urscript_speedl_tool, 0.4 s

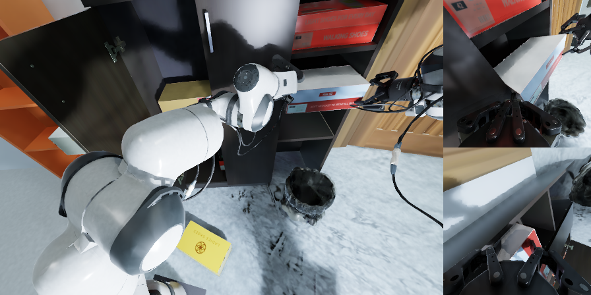R 509 453 655, -41 52 75, -42 62 -66, 73. L 207 421 660, 50 57 65, 61 31 -73, 0. Camera 1218, -9 73 68, 99 12 0

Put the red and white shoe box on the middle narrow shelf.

speedl(in_tool([0.009, 0.003, 0.005, 0.00, 0.00, 0.00]), a=5) # right
rq_move(46) # right
speedl(in_tool([-0.008, -0.001, 0.005, -0.01, -0.01, 0.00]), a=5) # left
rq_move(255) # left
